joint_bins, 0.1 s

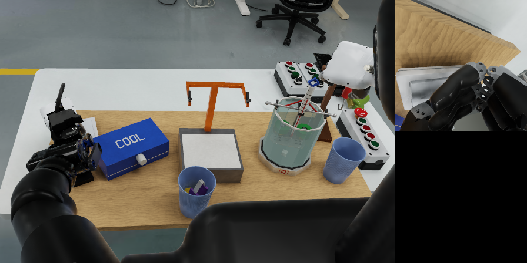R joints 144 -50 -47 120 -93 18 -21, 434 -219 308, 27 -19 -94, 75 65 8, 36, tips -47 124 179, -51 182 196, -54 128 145, -73 134 134, -93 140 125. L joints -56 19 -22 -25 79 11 16, 625 362 43, 51 -37 -77, 82 48 31, 0, tips 35 119 188, 36 156 198, 41 122 149, 63 127 142, 84 130 134. Camera -116 200 742, 70 -16 -70, -12 -99 10

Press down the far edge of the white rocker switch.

128 128 128 128 128 128 128 114 128 128 128 128 128 128 128 128 128 128 128 128 128 128 128 127 128 128 128 128 129 127 0 128 128 128 128 128 128 128 128 128 128 128 128 128 128 128
